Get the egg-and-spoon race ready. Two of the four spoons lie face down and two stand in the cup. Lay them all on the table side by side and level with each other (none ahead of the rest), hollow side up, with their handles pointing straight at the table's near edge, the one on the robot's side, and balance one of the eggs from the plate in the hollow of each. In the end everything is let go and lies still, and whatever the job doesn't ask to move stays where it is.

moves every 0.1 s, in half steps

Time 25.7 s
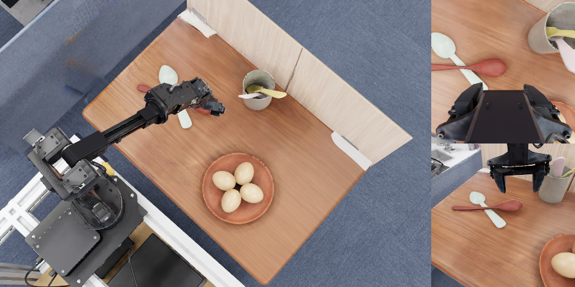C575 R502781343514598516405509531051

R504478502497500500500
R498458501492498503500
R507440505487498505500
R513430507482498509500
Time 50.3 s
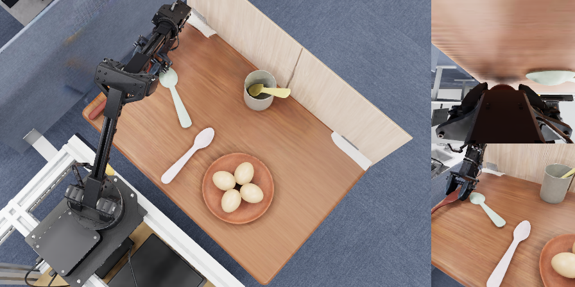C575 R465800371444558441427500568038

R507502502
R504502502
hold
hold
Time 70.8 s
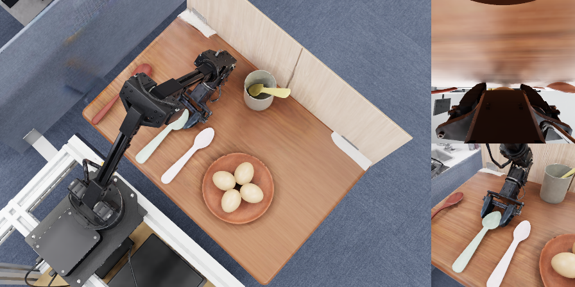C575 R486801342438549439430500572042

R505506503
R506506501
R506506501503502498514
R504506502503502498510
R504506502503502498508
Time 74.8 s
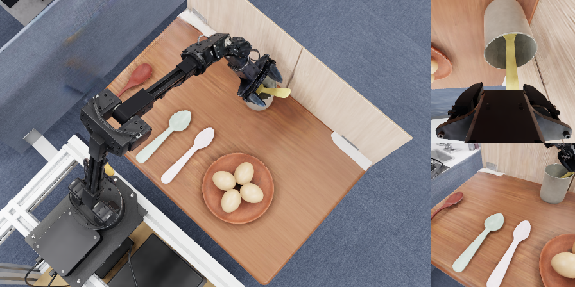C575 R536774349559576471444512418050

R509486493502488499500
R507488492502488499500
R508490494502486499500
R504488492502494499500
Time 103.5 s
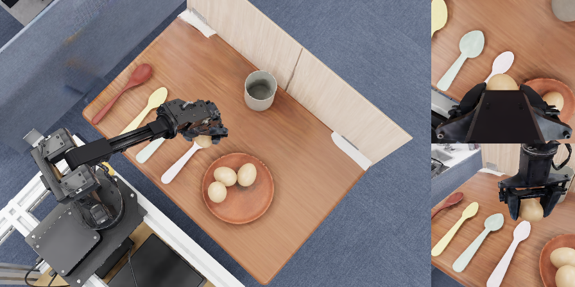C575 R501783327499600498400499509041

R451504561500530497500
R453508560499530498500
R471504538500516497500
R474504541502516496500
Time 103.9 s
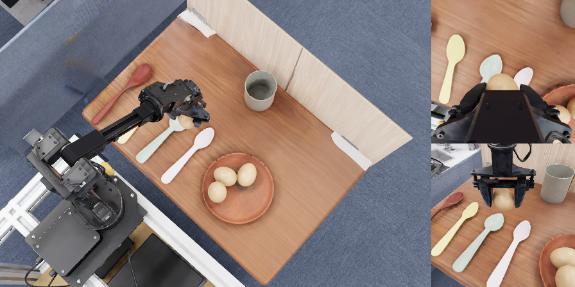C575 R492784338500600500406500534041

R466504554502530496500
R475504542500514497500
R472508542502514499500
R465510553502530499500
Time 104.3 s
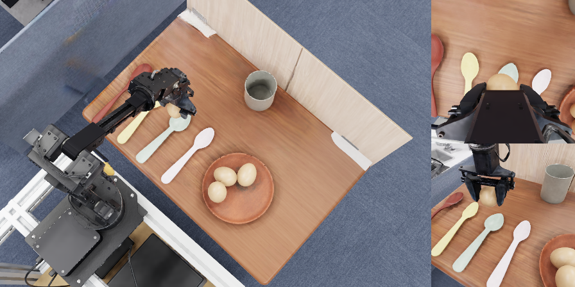C575 R485787345499600499415500553041

R474506541500516497500
R472506542500516497500
R463508554502530499500
R472508542502516499500
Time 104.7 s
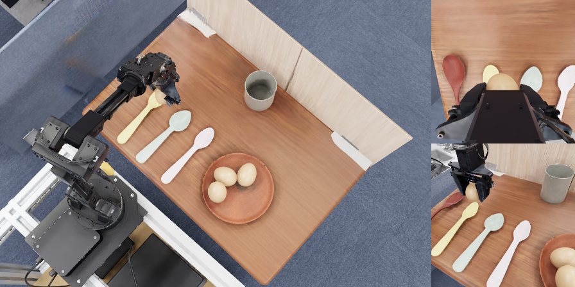C575 R478789353499600499426500567041

R472508542500514497500
R465510556502530496500
R469508542502516499500
R468510540502514499500
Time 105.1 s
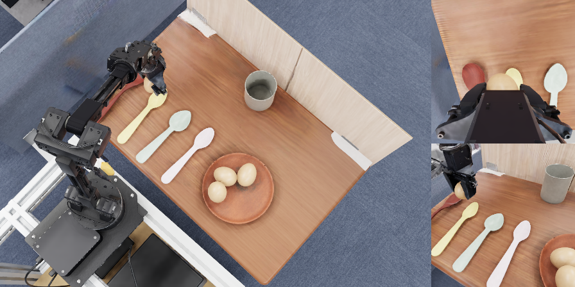C575 R473791360500600499436501576041

R469508547502526499500
R472508542502516499500
R479512532502510499500
R484516528502512499500
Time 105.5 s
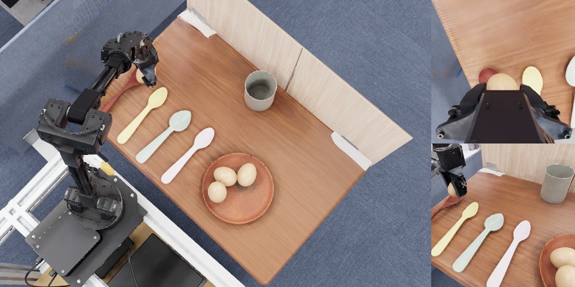C575 R468794367500600499450501587041

R484514525502510499500
R490516516
R495514509500500497500
R498514507
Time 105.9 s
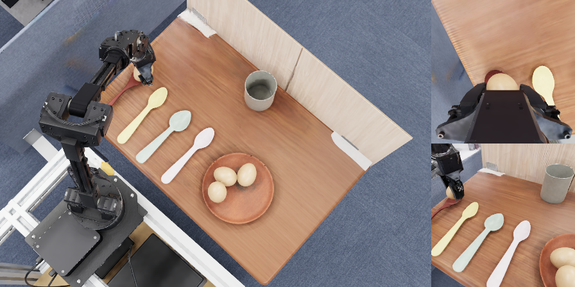C575 R466797369500600499453501588041

R497514505500502500500
R497510505
R499510506
R498510507
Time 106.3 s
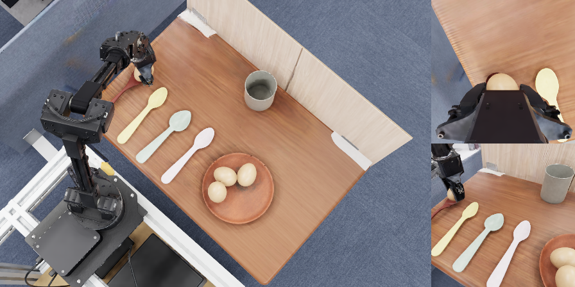C575 R466799369500600500454500589041

R497512505
R498506504
R498502504
hold
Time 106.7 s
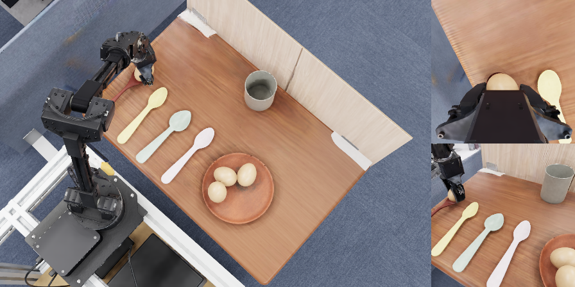C575 R466800370500600500454500589041

hold
hold
hold
hold
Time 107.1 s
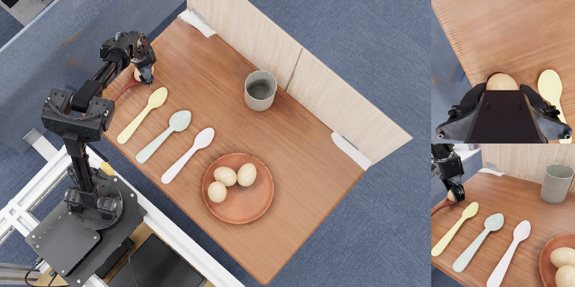C575 R466800370500600500454500589041

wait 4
R499496498
R498490497
R495490497
R492490499
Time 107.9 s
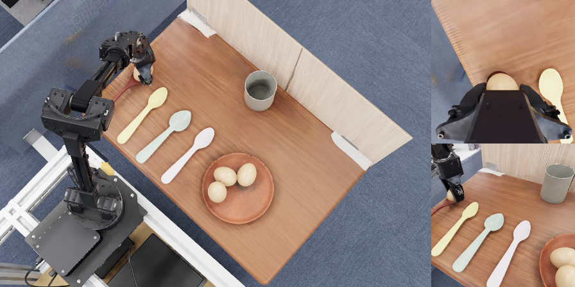C575 R466800370500600500454500589041

R492494499
R492496496
R496496495
R496496495
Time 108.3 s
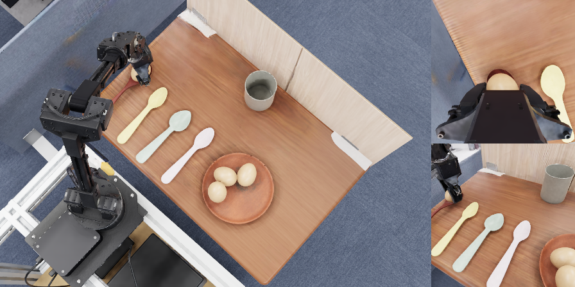C575 R464800370500600500454500589041

R499498496
R499496496
R499496496
R500496497
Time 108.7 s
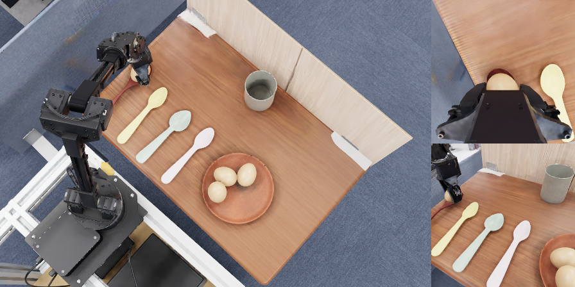C575 R464800369500600500454500589041

hold
hold
hold
hold
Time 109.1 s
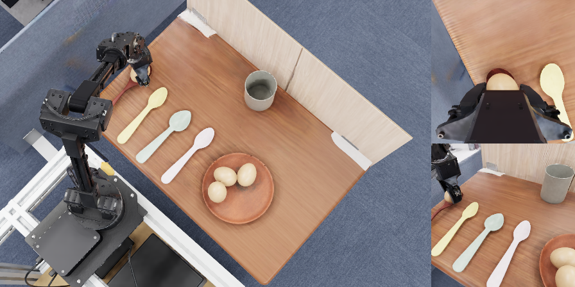C575 R464800369500600500454500589041

R500498500502500499514
R501498502502500499510
R500500500500498500507
hold
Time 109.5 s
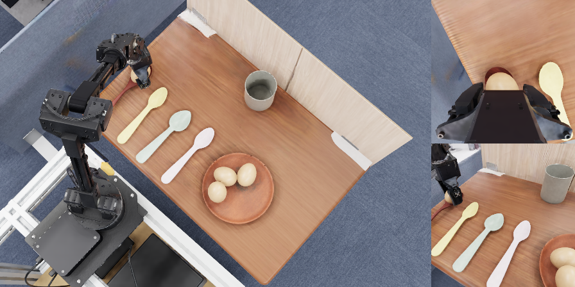C575 R464800369500600499454501589050

R501498504
hold
R500482503
R500468503
R508450501
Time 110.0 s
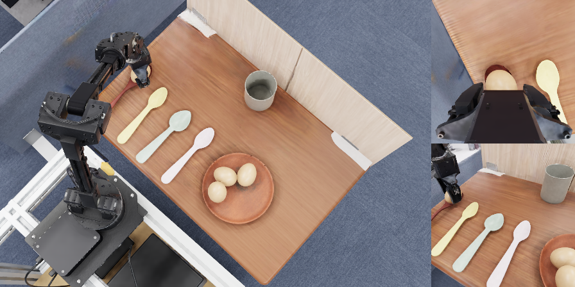C575 R464797368500600498454502589050

R516442498
R530450479
R539460462501498502500
R554472453501498502500
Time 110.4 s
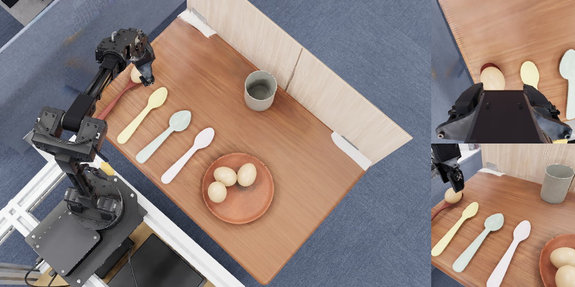C575 R469787364501600500449501586050

R561486448503498500500
R553492454
R551492452501502502500
R553492451501498502500
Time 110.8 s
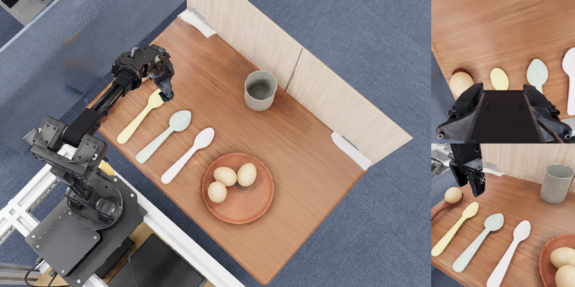C575 R479786354502600499445502584050

R553494451
R553494448501502502500
R554496445500500503500
R552496447500500503500
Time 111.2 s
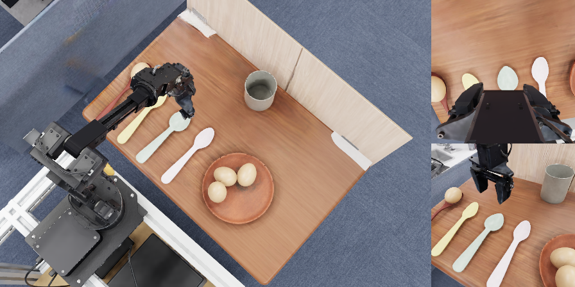C575 R488785346502600499442502582050

R552496449502502503500
R556496451502500503500
R554498453
R555500450501502502500
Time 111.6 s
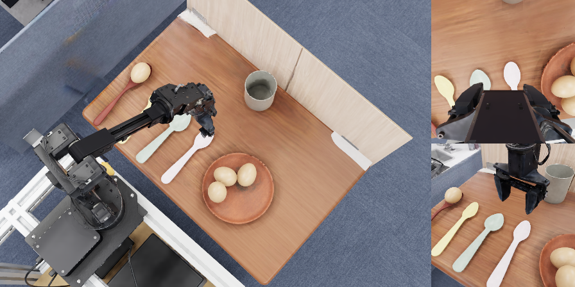C575 R498784336501600499440502580050

R555504447501500502500
R555502450503500500500
R556510451
R559514449501502502500
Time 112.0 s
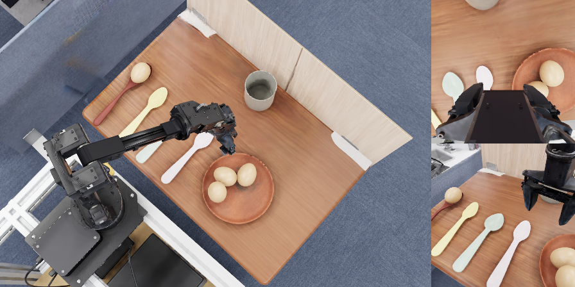C575 R510784325502600499436502577050

R557514450501500502500
R548516455501500502500
R540518461
R533516467501502502500
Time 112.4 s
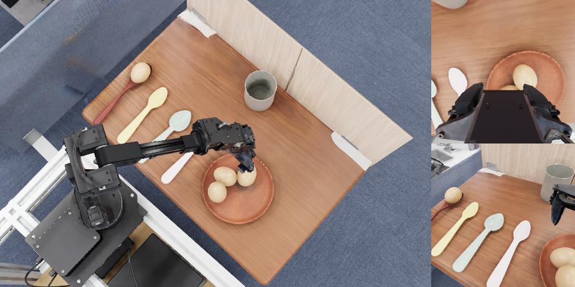C575 R518787317501600498434502575050

R526514475
R521512481
R519510485
R517510486503502500500
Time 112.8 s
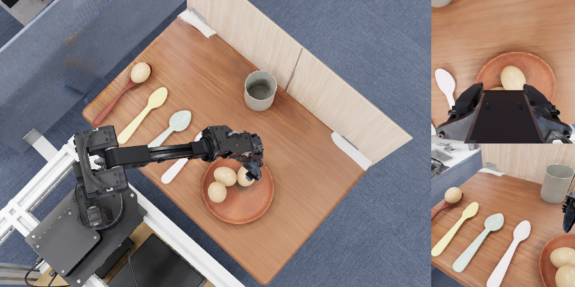C575 R521788313500600498434502575050

R516510488
R516510488
R514510489501500502500
R514510489
